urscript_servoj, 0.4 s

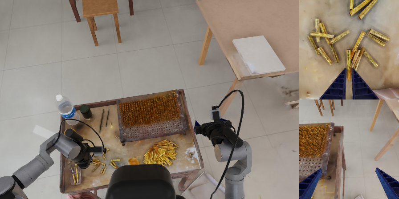R joints -9 -26 -21 -125 -38 78 -94, 455 -339 194, 79 11 -60, 13 -99 -1, 103. L joints -41 66 -51 -98 75 65 139, 343 254 23, 1 -22 -98, -100 -4 -1, 12. Camera 6 -50 1248, 48 -2 -88, -6 -100 -2
servoj([-0.1562, -0.4614, -0.3668, -2.1768, -0.6569, 1.3634, -1.6468]) # right
rq_move(0) # right
servoj([-0.7128, 1.1511, -0.8972, -1.7180, 1.3061, 1.1410, 2.4285]) # left
rq_move(225) # left

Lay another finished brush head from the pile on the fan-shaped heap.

servoj([-0.7125, 1.1415, -0.9018, -1.7067, 1.3005, 1.1363, 2.4400]) # left
rq_move(253) # left
